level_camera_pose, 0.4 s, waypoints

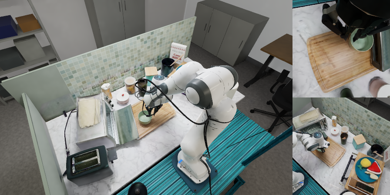R 41 1029 703, -10 99 -2, -96 -10 -27, 32. Camera 1100, 0 76 65, 100 0 0
R510757426490599498404490473032

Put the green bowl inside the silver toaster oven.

R510757426490599497404490473000
